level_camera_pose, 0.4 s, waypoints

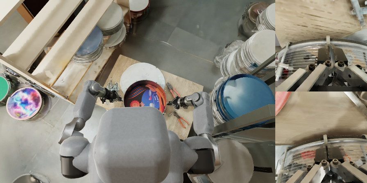R 196 1378 374, -61 79 11, -15 2 -99, 6. L -136 1377 403, 61 79 -7, 15 -2 99, 6. Camera 1415, -2 95 33, 100 2 0
R549844344439579511485502401006 L466844351561579493515498599006

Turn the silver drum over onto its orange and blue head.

R547846345438578510484500401000 L468845352562578492514500599000
